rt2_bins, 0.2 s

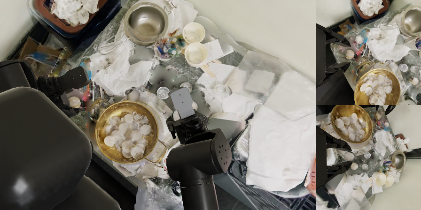R 355 -71 88, 18 40 -90, 90 -43 -1, 39. L 195 215 41, 21 -12 -97, -49 -87 0, 58. Camera 133 -174 1351, 16 14 -98, 64 -77 0

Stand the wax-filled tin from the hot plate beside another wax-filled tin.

0 138 139 123 128 128 154 165 128 128 128 128 128 128 102
